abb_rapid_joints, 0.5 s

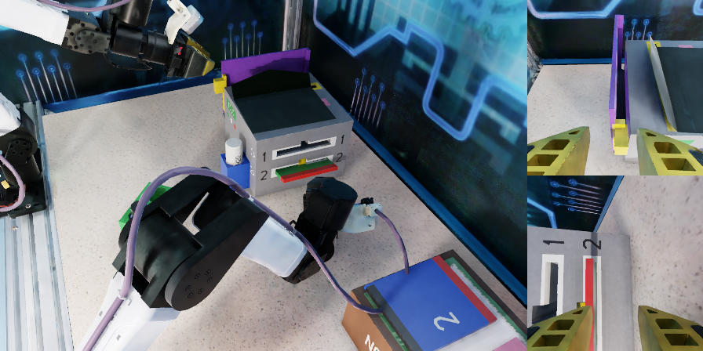R joints 20 136 81 35 -31 69, 536 -13 58, 58 76 -29, -3 -34 -94, 31. L joints 1 73 44 5 3 0, 408 301 209, 92 -5 -39, -5 -100 1, 32. Camera 160 -514 658, 32 67 -67, 91 -41 3
T_ROB_R: MoveAbsJ [19.9,135.5,80.6,34.6,-30.7,68.7], vmax, fine, tool0;
T_ROB_R: g_MoveTo 30.5;
T_ROB_L: MoveAbsJ [1.0,72.6,44.4,5.1,3.5,0.3], vmax, fine, tool0;
T_ROB_L: g_MoveTo 32.0;

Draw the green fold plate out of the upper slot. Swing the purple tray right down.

T_ROB_R: MoveAbsJ [22.4,139.7,86.0,37.7,-32.0,73.7], vmax, fine, tool0;
T_ROB_R: g_MoveTo 29.9;
T_ROB_L: MoveAbsJ [1.1,72.6,45.0,4.9,3.8,0.7], vmax, fine, tool0;
T_ROB_L: g_MoveTo 31.6;
